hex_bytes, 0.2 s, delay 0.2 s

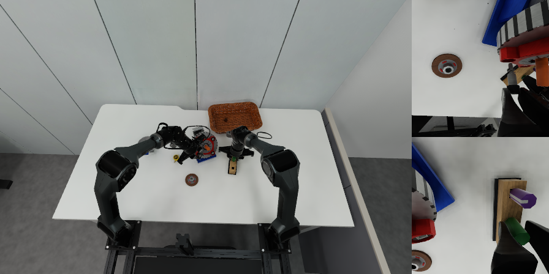R 158 950 463, 1 100 0, 99 -1 -14, 29. L -14 877 440, 47 88 1, 68 -36 64, 16. Camera 1014, 1 85 52, 100 -2 0

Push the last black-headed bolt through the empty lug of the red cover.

800800800800800800B2580F7FA7F87F781979EFFF
